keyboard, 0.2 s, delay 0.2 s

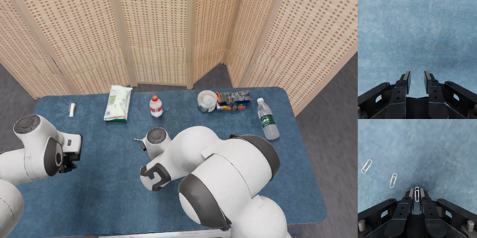R -71 1062 344, 0 100 0, 81 0 58, 9. L -410 898 302, 0 100 0, 9 0 -100, 24. Camera 1084, 1 87 49, 100 -1 0

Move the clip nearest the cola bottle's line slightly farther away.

R> d1 r6 s1 e1 z15 L> d15 f6 w13 e2 l1 x1
